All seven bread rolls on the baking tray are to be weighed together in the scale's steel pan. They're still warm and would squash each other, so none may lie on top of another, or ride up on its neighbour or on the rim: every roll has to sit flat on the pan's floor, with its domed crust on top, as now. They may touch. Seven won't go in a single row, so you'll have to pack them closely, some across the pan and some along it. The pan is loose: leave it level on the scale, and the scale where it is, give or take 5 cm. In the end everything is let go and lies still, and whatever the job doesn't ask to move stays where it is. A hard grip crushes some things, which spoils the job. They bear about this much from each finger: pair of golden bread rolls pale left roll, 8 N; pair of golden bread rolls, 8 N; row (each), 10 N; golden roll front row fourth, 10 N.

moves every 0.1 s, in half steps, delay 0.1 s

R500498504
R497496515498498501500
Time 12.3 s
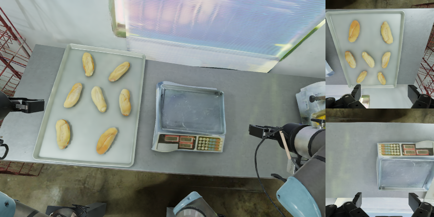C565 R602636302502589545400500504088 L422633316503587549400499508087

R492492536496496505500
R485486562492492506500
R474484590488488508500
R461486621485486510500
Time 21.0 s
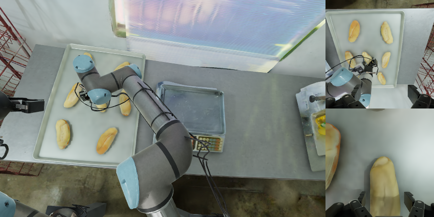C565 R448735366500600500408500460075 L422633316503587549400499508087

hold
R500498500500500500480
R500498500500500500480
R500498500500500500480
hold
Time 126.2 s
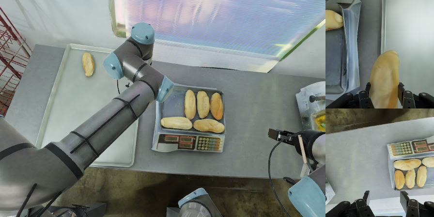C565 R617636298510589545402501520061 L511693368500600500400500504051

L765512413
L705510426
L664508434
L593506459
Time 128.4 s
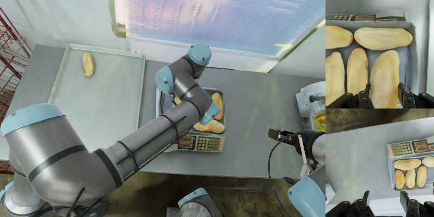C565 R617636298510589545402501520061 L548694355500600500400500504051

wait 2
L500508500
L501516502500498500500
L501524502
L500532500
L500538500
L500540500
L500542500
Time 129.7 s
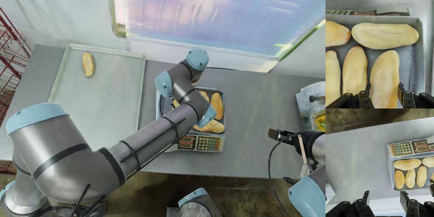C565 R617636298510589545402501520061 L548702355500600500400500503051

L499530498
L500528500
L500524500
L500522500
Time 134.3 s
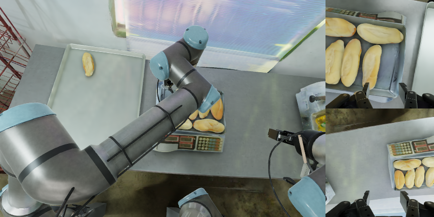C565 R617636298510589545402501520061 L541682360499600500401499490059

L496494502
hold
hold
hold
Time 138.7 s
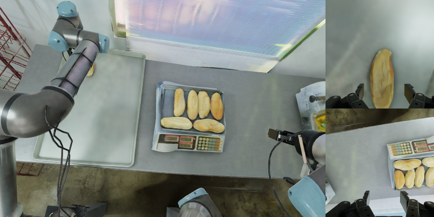C565 R617636298510589545402501520061 L426725421500600500403500474077

L503528501
L503526501
L502524499
L500522500
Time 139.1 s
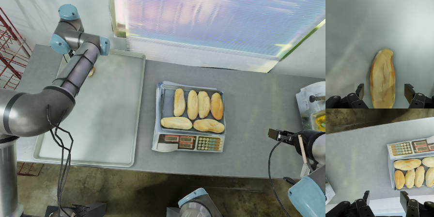C565 R617636298510589545402501520061 L427728421500600500403500474077

L500520500
L500518500
L500516500
L500514500
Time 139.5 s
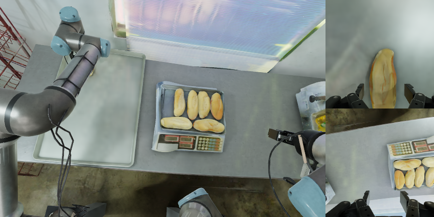C565 R617636298510589545402501520061 L427730421500600500403500474077

L501512502
L501510502
L501510502
L500510500
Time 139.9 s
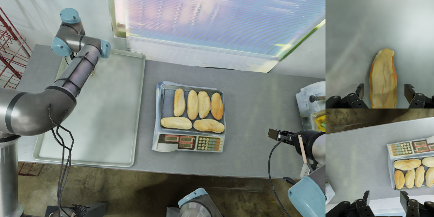C565 R617636298510589545402501520061 L427732421500600500403500474077

L500508500
L500508500
L500508500
L500508500
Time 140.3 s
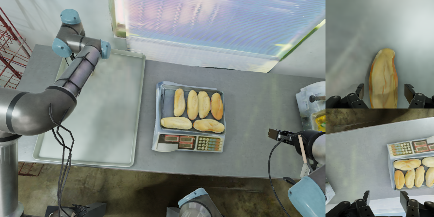C565 R617636298510589545402501520061 L427733421500600500403500474077

L500508500
L500508500
L500508500
L500508500
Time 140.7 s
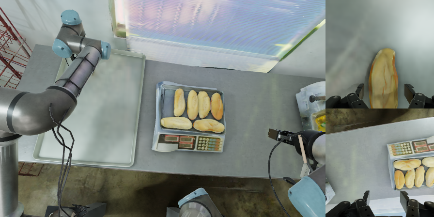C565 R617636298510589545402501520061 L427734421500600500403500474077

L500508500
L500506500
hold
hold
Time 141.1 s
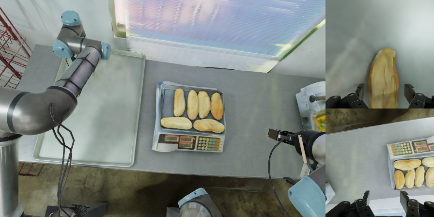C565 R617636298510589545402501520061 L427735421500600500403500474077

hold
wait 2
L501498502500500500470
L501498502500500500470
L500498500500500500470
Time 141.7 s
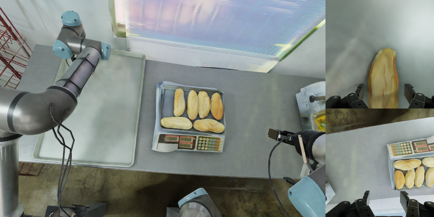C565 R617636298510589545402501520061 L427735421500600500403500474077

hold
L500498500500500500483
hold
hold
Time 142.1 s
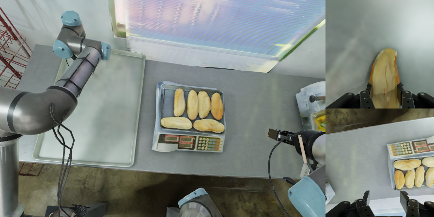C565 R617636298510589545402501520061 L427735421500600500403499474048

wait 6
L501488502
L501478502
L501452502
L501426502
L514390493
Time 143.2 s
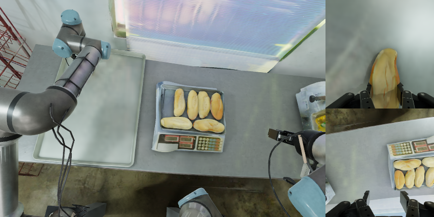C565 R617636298510589545402501520061 L427732421500600499403499474048

L528362484
L553350468502516499500
L574348455502532499500
L595358440502546499500
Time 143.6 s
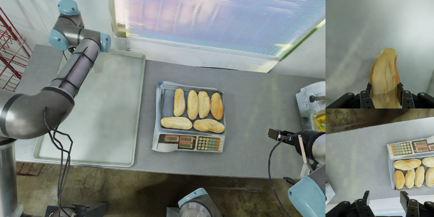C565 R617636298510589545402501520061 L431716419500600500403500477048

L612372429500556500500
L590408440500546500500
L596414437500536500500
L601416434500526500500
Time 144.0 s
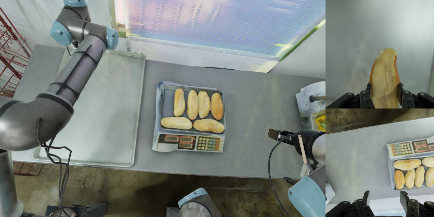C565 R617636298510589545402501520061 L443701411500600500400500497048

L581436447500516500500
L559454461500510500500
L535474475500506500500
L516488487
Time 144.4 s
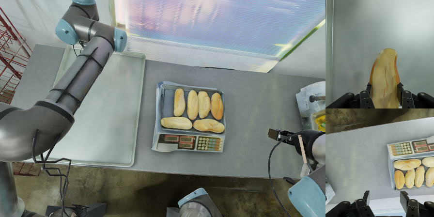C565 R617636298510589545402501520061 L452694406500600500400500504048

L508494494
L503498496
hold
hold
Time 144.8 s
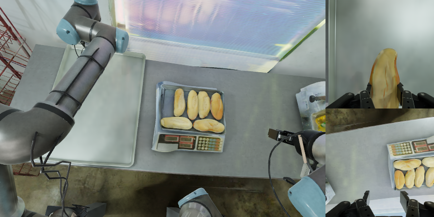C565 R617636298510589545402501520061 L453693405500600500400500505048

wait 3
L526500493
L597500470
L696502430
L795502379
L758502389
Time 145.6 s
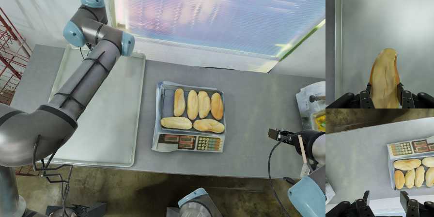C565 R617636298510589545402501520061 L467693400500600500400500505048

L693500412
L722502376
L764502330
L726502350
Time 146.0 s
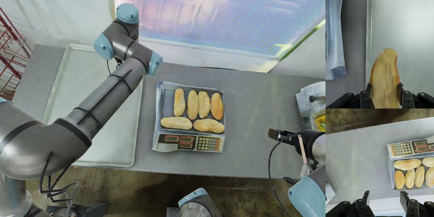C565 R617636298510589545402501520061 L496694386500600500400500505048

L668502382
L673502359
L672504346
L659504350
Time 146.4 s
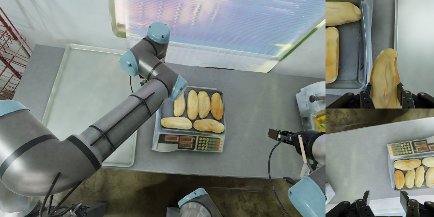C565 R617636298510589545402501520061 L520694369500600500400500505048

L618502385
L574502426
L538500460
L519500479
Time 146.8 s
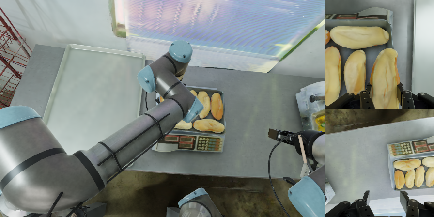C565 R617636298510589545402501520061 L534694355500600500400500505048

L509500491
L503500496
hold
L497500504
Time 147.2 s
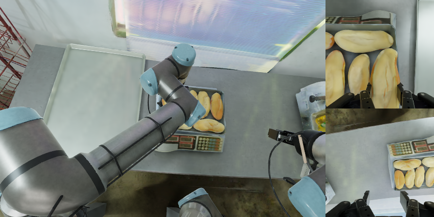C565 R617636298510589545402501520061 L535694354500600500400500505048

L497500504
L497500504
L497500504
L497500504
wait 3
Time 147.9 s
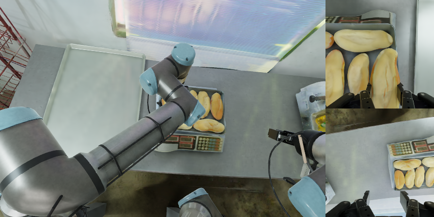C565 R617636298510589545402501520061 L535694354500600501400500505048

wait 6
L502506499498498501500
L503514501500496500500
L501522502
L501528502
L501534502
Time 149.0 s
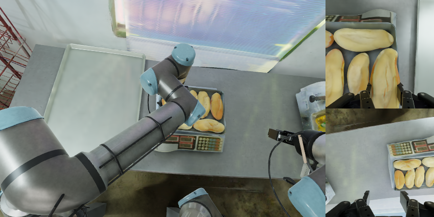C565 R617636298510589545402501520061 L535696355500600500400500503048

L500536500
L500534500
L500532500
L500530500
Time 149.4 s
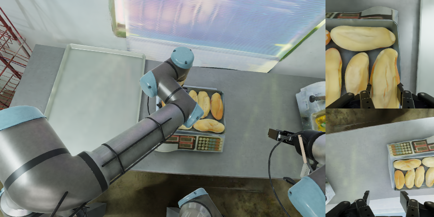C565 R617636298510589545402501520061 L535700355500600500400500503048

L500528500
L500526500
L498522501
L498520501
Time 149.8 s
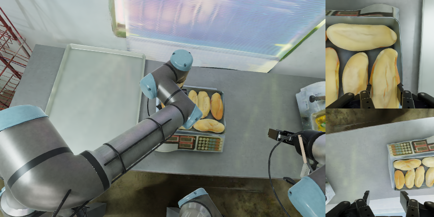C565 R617636298510589545402501520061 L535703355500600500400500503048

L497518499
L497518499
L497516499
L500514500
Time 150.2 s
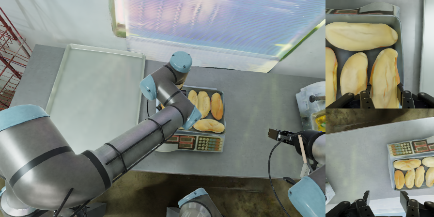C565 R617636298510589545402501520061 L535705355500600500400500503048

L500512500
L500512500
L500510500
L500508500
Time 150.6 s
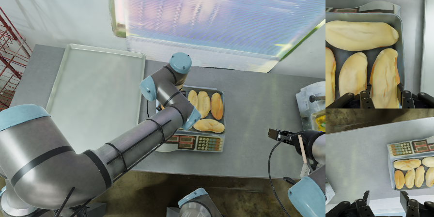C565 R617636298510589545402501520061 L535706355500600500400500503048

L500508500
L500508500
L500508500
L500508500
